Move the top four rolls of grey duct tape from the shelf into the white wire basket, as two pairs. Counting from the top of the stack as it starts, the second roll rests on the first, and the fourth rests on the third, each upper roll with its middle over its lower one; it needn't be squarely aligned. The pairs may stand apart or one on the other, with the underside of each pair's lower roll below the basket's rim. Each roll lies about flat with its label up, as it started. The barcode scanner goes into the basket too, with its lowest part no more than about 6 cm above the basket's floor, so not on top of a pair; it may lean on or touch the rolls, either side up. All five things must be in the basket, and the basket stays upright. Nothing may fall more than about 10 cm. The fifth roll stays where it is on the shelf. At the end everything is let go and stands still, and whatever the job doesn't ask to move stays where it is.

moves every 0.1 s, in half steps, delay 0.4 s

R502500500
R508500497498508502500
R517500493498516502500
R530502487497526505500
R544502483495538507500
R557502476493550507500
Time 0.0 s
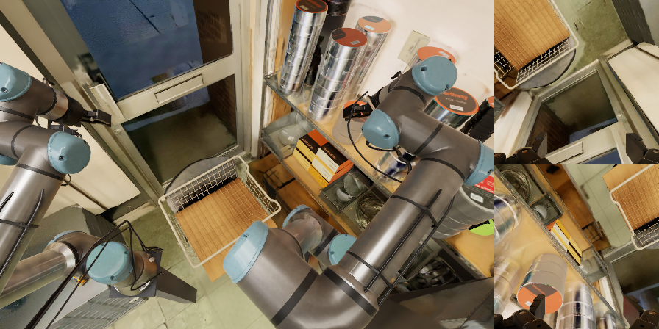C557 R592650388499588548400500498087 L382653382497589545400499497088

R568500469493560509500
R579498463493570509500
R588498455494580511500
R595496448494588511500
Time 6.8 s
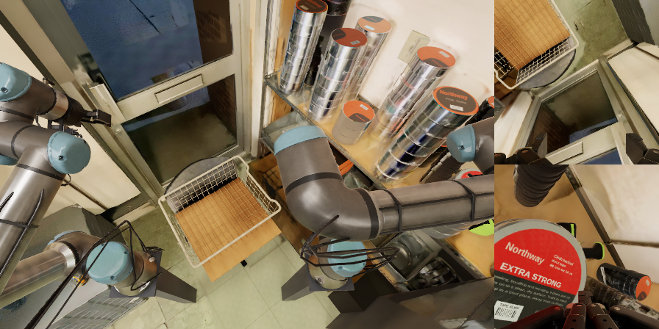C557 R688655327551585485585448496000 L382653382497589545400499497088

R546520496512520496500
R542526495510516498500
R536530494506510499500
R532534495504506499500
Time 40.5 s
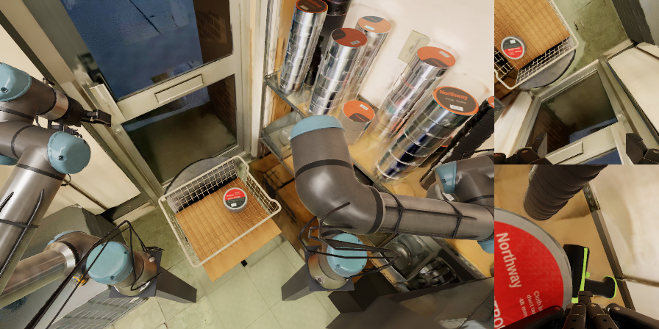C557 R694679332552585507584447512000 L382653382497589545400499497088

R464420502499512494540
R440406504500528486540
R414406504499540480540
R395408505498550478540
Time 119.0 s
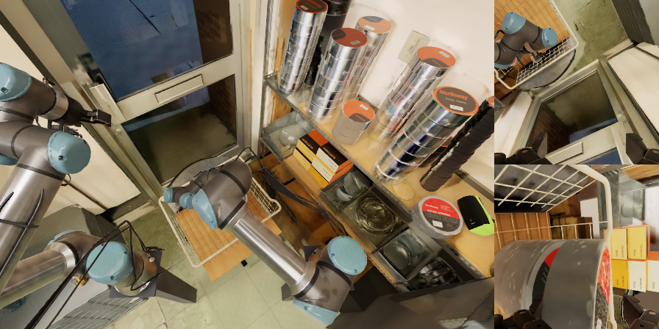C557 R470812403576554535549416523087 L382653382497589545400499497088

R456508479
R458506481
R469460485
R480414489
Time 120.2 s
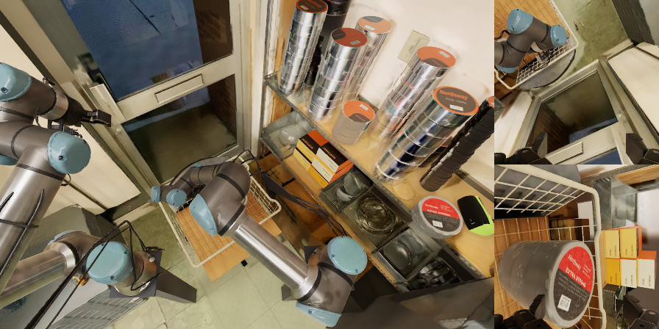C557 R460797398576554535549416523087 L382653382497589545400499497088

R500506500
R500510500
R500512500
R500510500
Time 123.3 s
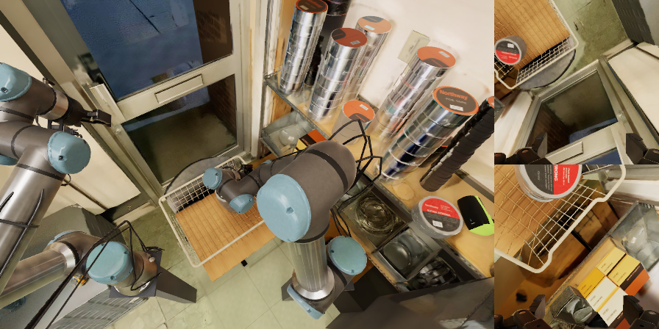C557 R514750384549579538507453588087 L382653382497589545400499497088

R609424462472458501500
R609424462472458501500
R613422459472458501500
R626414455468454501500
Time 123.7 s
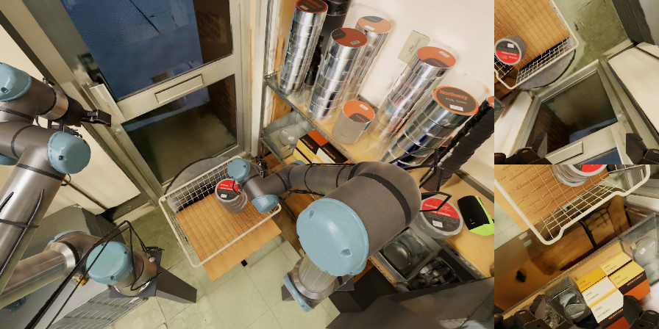C557 R531737379541585534487469594087 L382653382497589545400499497088

R636406451466450502500
R643402446466446502500
R609424458474458502500
R610424453476456502500
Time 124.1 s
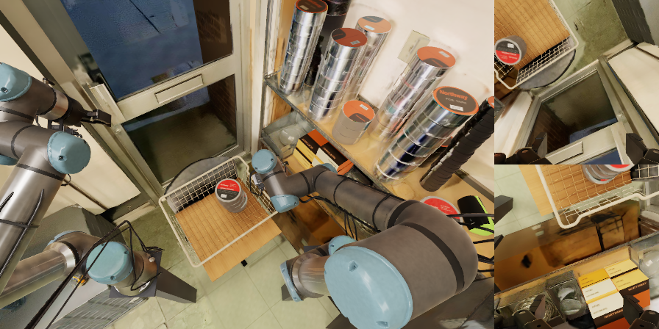C557 R545727375535589529469481593087 L382653382497589545400499497088

R594434458480462503500
R591436463482464503500
R583440464485466505500
R580442467487468504500
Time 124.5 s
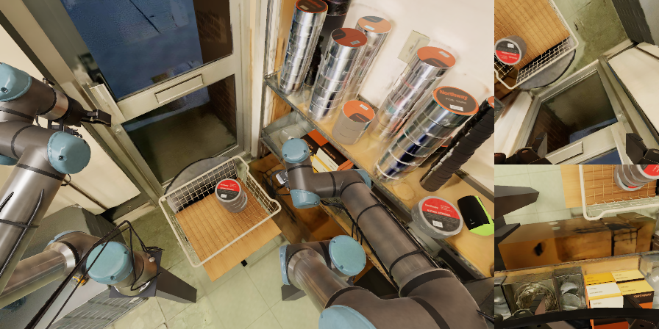C557 R561716369529593523451494587087 L382653382497589545400499497088

R575444465487470504500
R575446465488470504500
R575448463489470506500
R573448464489470506500
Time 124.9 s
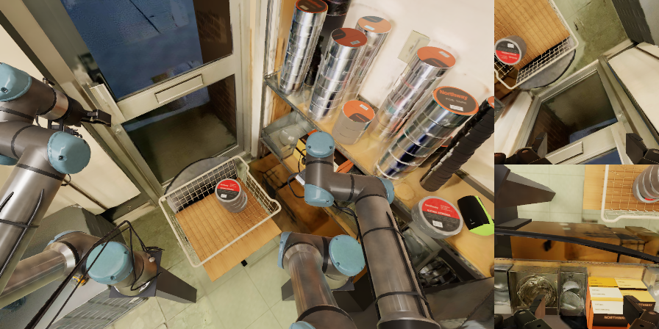C557 R572708365524595520438500578087 L382653382497589545400499497088

R573448462489470506500
R573448462491470506500
R572448460491470506500
R572448460491470506500
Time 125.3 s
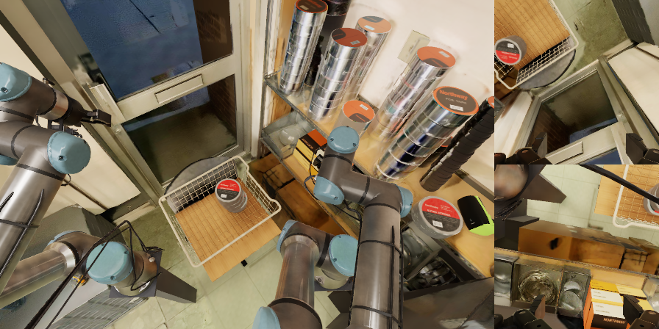C557 R581702361520596517428502570087 L382653382497589545400499497088

R570448458491470506500
R570448458489470506500
R570446458489470506500
R570446456488470504500
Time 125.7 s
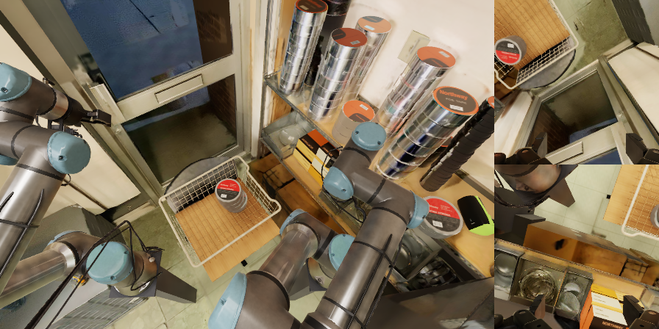C557 R590696356515598515420503560087 L382653382497589545400499497088

R588434445487464506500
R604424432483456507500
R619412422481450507500
R629406412479444508500
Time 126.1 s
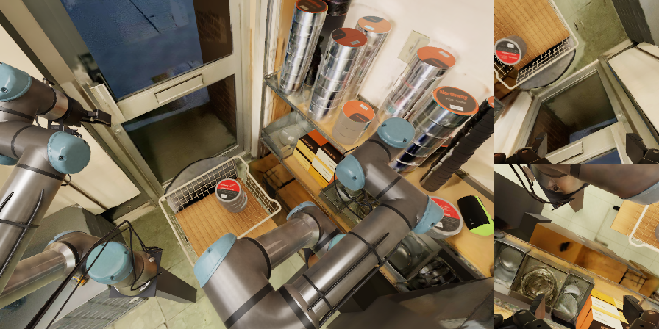C557 R599690351511599512413504549087 L382653382497589545400499497088

R600426429483456505500
R601424424483456505500
R605422422481454505500
R583438438484464503500
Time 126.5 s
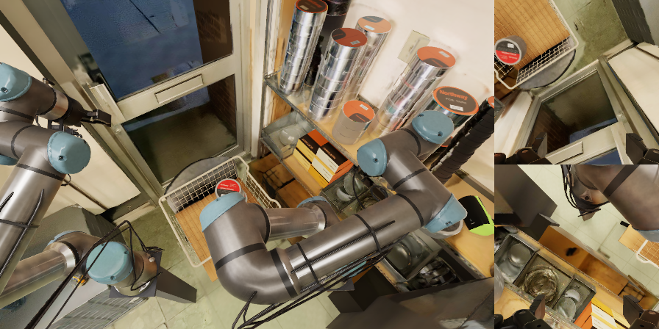C557 R611681344507599507406505533087 L382653382497589545400499497088

R560454456490474502500
R534474472494486501500
R518486485498494500500
R507494493
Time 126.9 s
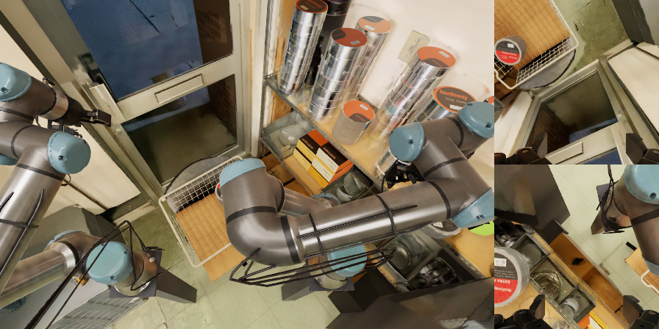C557 R624671335505600501401504514087 L382653382497589545400499497088

R503498495
hold
hold
hold
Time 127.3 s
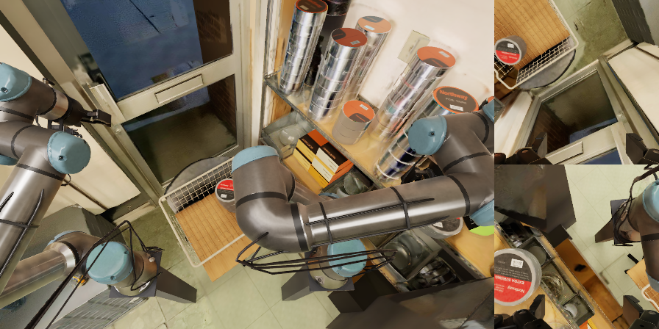C557 R629667331504600498400504506087 L382653382497589545400499497088

hold
hold
R511500502
R543498505498500500500
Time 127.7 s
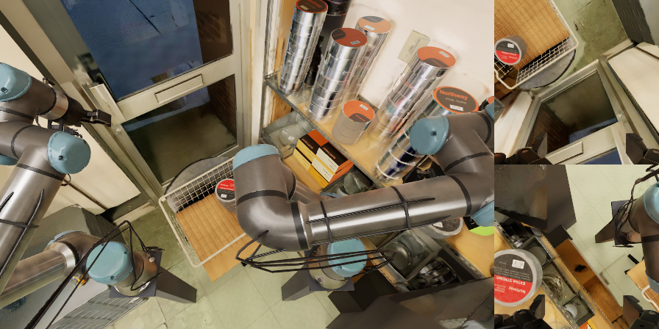C557 R630667330504600498400504505087 L382653382497589545400499497088

R595500511496498501500
R655504517494498501500
R713518524492498501500
R763542532490498502500
R715540527492498501500
R737566534492498499500
R750594540492498499500
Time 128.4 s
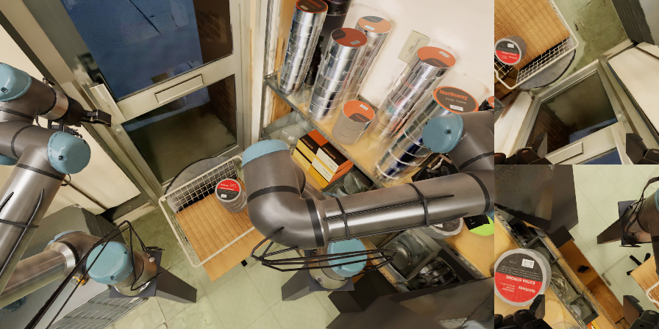C557 R639667331504600496400504505087 L382653382497589545400499497088

R700582534494498499500
R715608539494498499500
R714628542494498499500
R666606533
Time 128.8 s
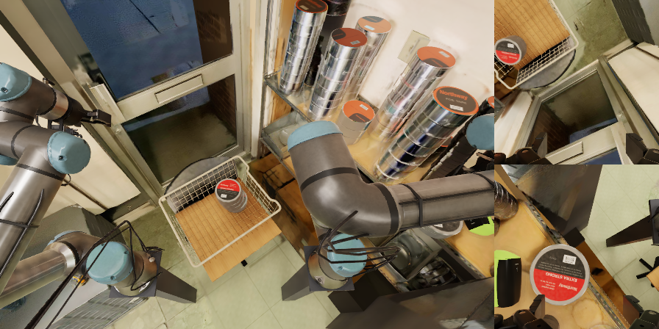C557 R668672335503600493400503504087 L382653382497589545400499497088

R662618534494500499500
R639614532
R614598526
R578572519
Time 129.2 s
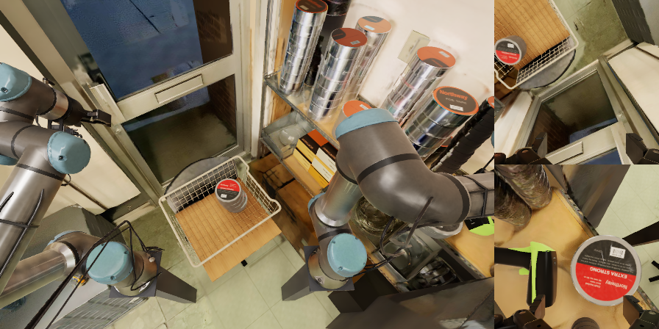C557 R694684339503599490400504503087 L382653382497589545400499497088

R549544512
R526524508
R513512504
R507506503
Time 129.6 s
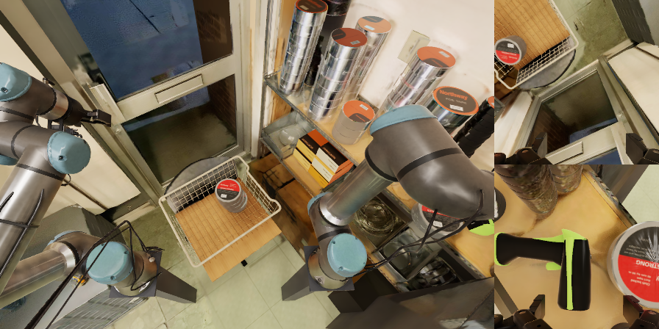C557 R711697342503599488400504503087 L382653382497589545400499497088

R505502503
hold
hold
hold
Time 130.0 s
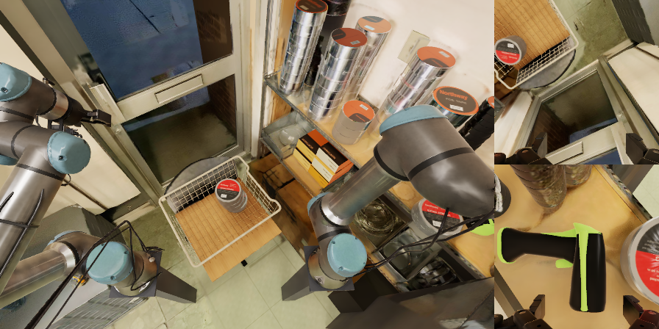C557 R715701343503599488400504504087 L382653382497589545400499497088

hold
hold
hold
R495512497500500502500
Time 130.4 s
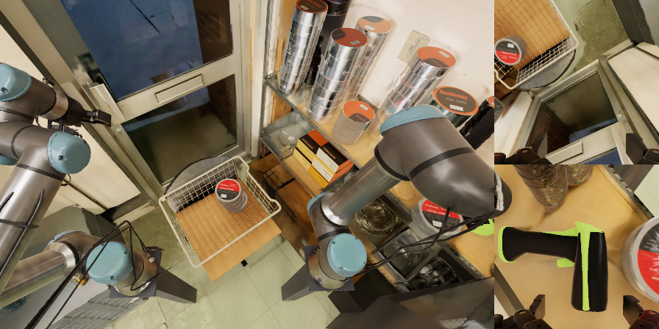C557 R716702344504599488400504503087 L382653382497589545400499497088

R493524497501502504500
R491536495501504504500
R489544494501506506500
R489548494503506506500
R489550494503508506500
R489550494503506506500
R493550495503506506500
R495550495
R497552496
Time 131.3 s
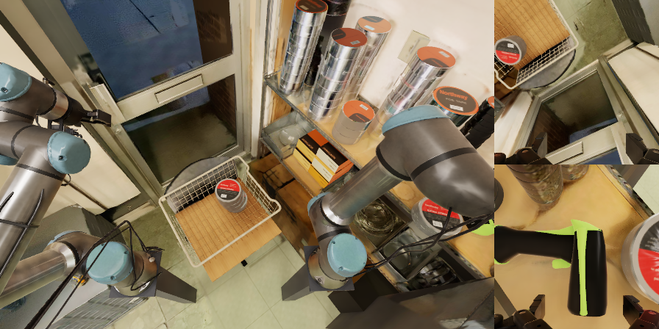C557 R715706343502599488400502505087 L382653382497589545400499497088

R497552496
R497552496
R497552496
R497552496
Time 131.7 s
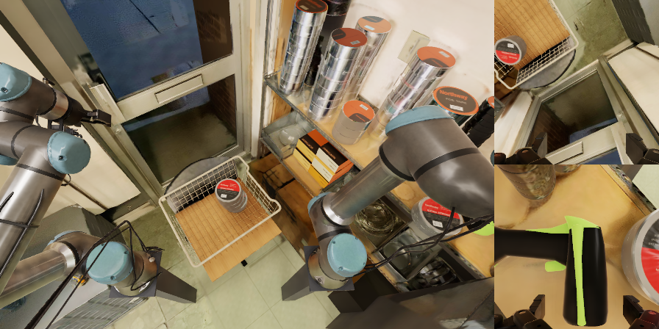C557 R714712343499599489400500507087 L382653382497589545400499497088

R497546496
R497536496500500500460
R497524496500500500460
R499514496500500500460
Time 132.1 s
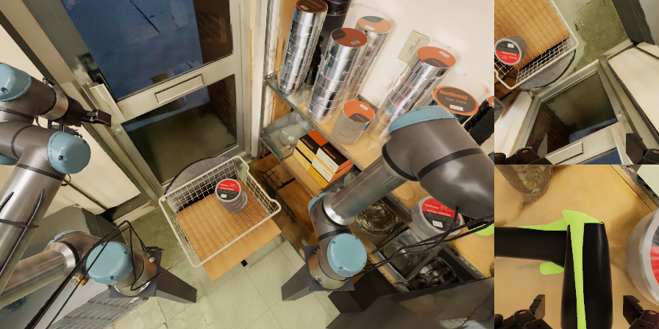C557 R714718343499599489400500508087 L382653382497589545400499497088

R500508498
R500506498500500500460
R500504498500500500460
R498504498500500500460
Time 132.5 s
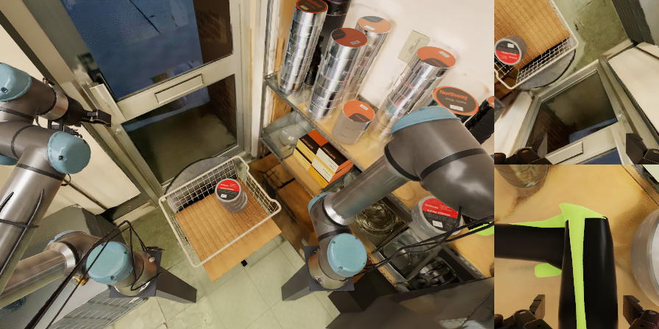C557 R713722343499599489400500508080 L382653382497589545400499497088

R498502498500500502460
R498502498500500502460
hold
hold
